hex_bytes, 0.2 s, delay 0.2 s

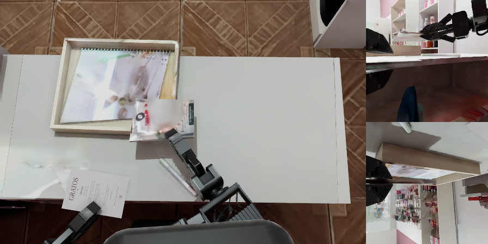R -48 779 174, -56 16 81, -4 -99 17, 7. L -240 858 11, 65 9 75, -6 100 -7, 26. Camera 860, -3 97 26, 100 3 0

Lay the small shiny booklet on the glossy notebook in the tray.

8A6851A799157D1906FFF800800800800800800C18
